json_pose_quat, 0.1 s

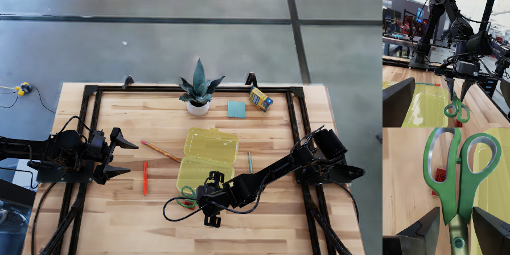R -137 -31 70, 7 48 -87, 99 -13 1, 29. L -34 209 232, -17 -98 6, -96 17 20, 80. Camera -301 26 1046, 42 -1 -91, 0 -100 1
{"right": {"position": [-0.137, -0.031, 0.070], "rotation": [0.165, -0.728, -0.637, -0.192], "gripper": 0.029}, "left": {"position": [-0.034, 0.209, 0.232], "rotation": [0.601, 0.493, -0.475, 0.412], "gripper": 0.080}}

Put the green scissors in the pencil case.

{"right": {"position": [-0.073, -0.029, 0.070], "rotation": [0.159, -0.751, -0.610, -0.197], "gripper": 0.000}}
